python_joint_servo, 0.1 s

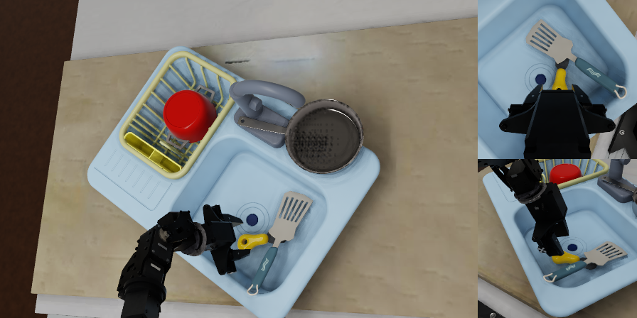R joints 14 -13 47 -25 54 99, 214 -5 70, 12 -29 -95, -94 -34 -2, 41. Camera 150 -249 799, 24 32 -92, 8 -95 -31
arm.servo_j([0.249, -0.226, 0.828, -0.428, 0.938, 1.722])
arm.gripper.move(0.041)

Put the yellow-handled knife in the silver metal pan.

arm.servo_j([0.237, -0.220, 0.838, -0.427, 0.927, 1.733])
arm.gripper.move(0.040)
